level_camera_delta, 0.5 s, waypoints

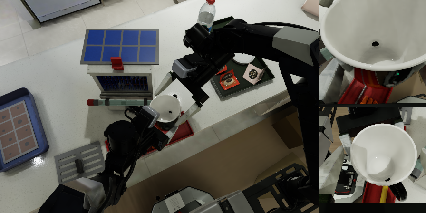R 22 504 205, -70 45 -55, -56 13 82, 98. L 11 556 188, 61 38 70, 78 -13 -61, 83. Camera 717, 0 93 38, 100 0 0

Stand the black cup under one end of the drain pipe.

R544477537500501496501 L476494501503499503477
